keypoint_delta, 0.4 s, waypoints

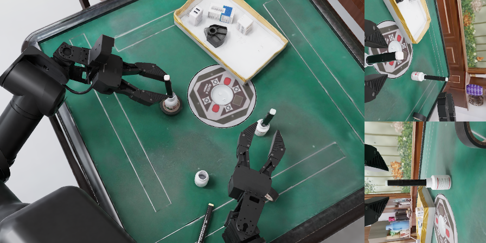R 193 813 248, 36 26 90, -93 0 37, 46. L -46 844 374, 88 47 -3, -3 -1 -100, 46. Camera 968, 0 95 32, 100 0 0

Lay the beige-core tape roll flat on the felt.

R500500500505500498496500502 L484477500500501502500501502
